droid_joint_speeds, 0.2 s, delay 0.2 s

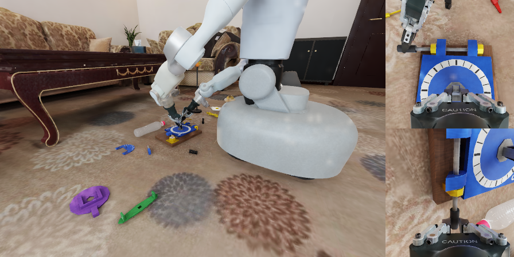R joints -37 68 -28 61 -89 11 -15, 528 -57 44, 53 36 -76, 17 84 52, 16. L joints 21 -66 37 -54 6 3 55, 441 61 59, -9 -45 -89, -98 18 0, 14. Camera -126 840 474, 47 -78 -41, -86 -52 0

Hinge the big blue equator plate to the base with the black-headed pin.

[0.00, 0.00, 0.01, -0.01, 0.00, -0.01, 0.00, 0.71, 0.00, 0.00, 0.00, 0.00, 0.00, 0.00, 0.01, 1.00]
